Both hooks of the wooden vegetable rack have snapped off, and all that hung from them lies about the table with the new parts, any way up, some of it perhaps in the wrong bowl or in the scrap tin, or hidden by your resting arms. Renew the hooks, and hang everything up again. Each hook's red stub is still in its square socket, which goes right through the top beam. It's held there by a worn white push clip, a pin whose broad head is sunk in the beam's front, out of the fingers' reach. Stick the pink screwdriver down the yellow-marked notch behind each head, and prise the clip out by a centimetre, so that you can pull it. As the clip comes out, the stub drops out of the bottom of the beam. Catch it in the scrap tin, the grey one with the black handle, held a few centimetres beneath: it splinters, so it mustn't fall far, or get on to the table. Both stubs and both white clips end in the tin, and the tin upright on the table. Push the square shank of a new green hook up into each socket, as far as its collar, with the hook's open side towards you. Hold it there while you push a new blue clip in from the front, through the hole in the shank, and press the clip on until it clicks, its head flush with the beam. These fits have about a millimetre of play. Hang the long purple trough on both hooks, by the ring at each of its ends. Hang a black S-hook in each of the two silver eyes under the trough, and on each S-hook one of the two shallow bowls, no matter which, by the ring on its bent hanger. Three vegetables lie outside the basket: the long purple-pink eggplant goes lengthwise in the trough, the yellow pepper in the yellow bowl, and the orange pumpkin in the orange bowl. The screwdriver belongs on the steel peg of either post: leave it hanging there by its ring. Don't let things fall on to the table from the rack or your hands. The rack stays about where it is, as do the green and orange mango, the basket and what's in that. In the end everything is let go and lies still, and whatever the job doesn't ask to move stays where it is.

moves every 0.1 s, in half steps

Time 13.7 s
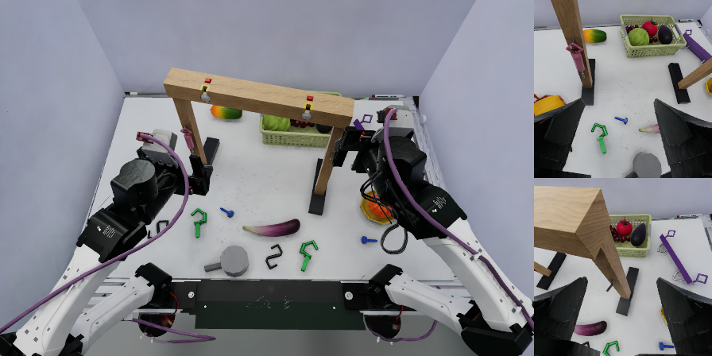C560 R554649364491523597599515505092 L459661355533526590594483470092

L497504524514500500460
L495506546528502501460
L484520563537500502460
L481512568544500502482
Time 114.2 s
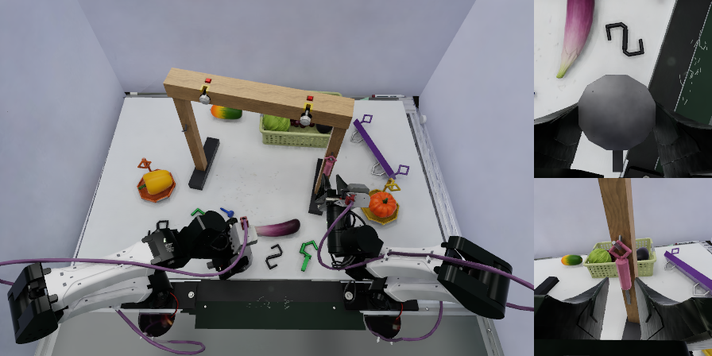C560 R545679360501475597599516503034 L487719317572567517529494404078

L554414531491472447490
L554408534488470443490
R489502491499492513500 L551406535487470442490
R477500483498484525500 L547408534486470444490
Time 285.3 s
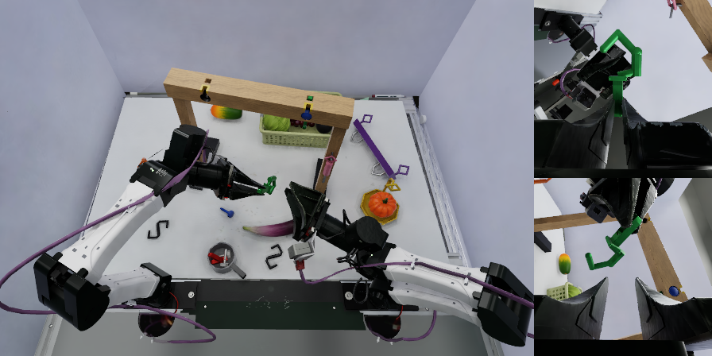C560 R513668340412478542522403494035 L500665339592540505525433570012

R502492501 L510428495493506477490
L509432494495506478490
L509434494496506481490
L509436494496506481490
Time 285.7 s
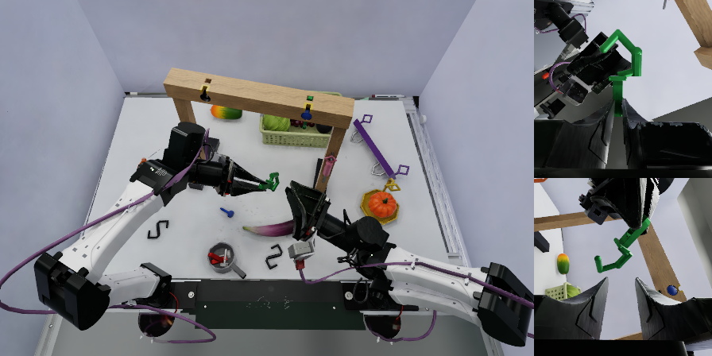C560 R513668341413477543523403494035 L501661340594535504522435573012

L509436494496506481490
L507444493498506485490
L505450492500506486490
L504454490502506489490
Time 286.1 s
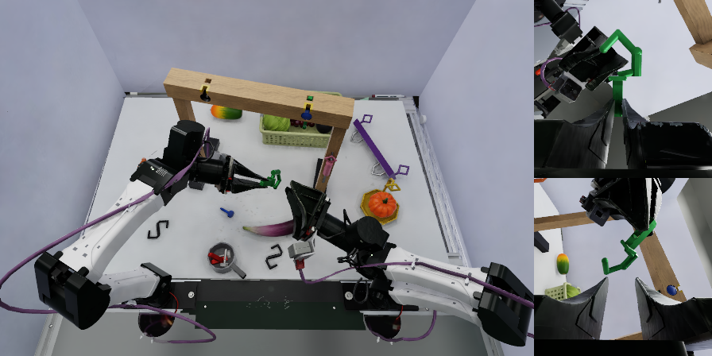C560 R513667341413477543523403494035 L501659340595532503519436574012

L504456490502506489490
L502458489504506490490
L502460489502506489490
L502460489504506490490
L502460489504506490490
L502462489504506490490
L502462489504506490490
L502462489504506490490
L502462489504506490490
L502462489504506490490
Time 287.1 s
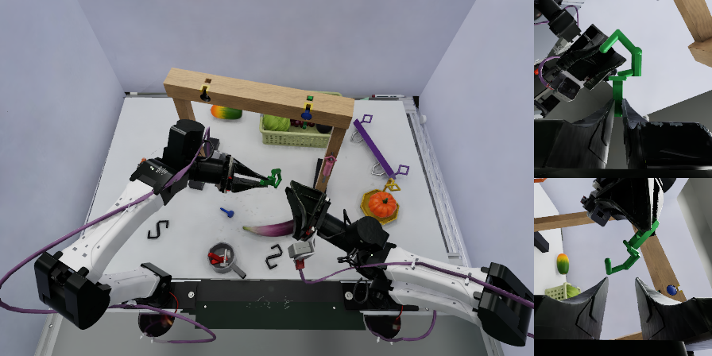C560 R513667341413477543523403494035 L502658340595531503519435574012

L502464489503506492490
L501472491501504494490
L501486494
L500496496
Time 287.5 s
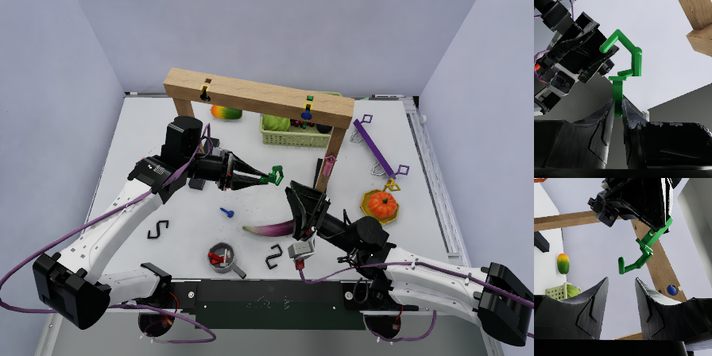C560 R513667341413477543523403494035 L502654340596528502518434573012

L500498496
L500498496
L500498496
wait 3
R496494502502498504500
R492486502505496508500
R486486508505496508500
